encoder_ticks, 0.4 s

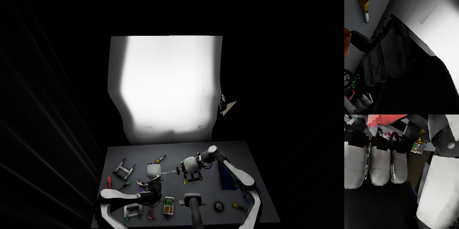R joints -24 -86 110 -103 77 -4, 461 -84 99, -24 -4 -97, 15 -99 1, 15, tips 32 94 73, 33 53 78, 25 75 10, 40 75 -2, 55 74 -18. L joints 42 -72 52 -71 -73 121, 463 153 78, 33 -53 -78, 94 18 28, 19, tips 35 -96 68, 35 -50 70, 16 -73 11, 30 -72 -4, 44 -72 -18. Camera -56 55 1193, 70 -2 -71, -4 -100 -2
1771,1069,3295,878,2922,1999,15,32,94,73,33,53,78,25,75,10,40,75,-2,55,74,-18,2529,1234,2642,1242,1220,3429,19,35,-96,68,35,-50,70,16,-73,11,30,-72,-4,44,-72,-18

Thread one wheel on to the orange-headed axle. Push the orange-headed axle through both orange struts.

1771,1069,3295,876,2922,1999,0,32,95,73,33,53,78,25,75,10,40,75,-2,55,74,-17,2524,1224,2645,1241,1215,3445,0,35,-96,68,35,-50,70,16,-73,11,30,-72,-4,44,-72,-18
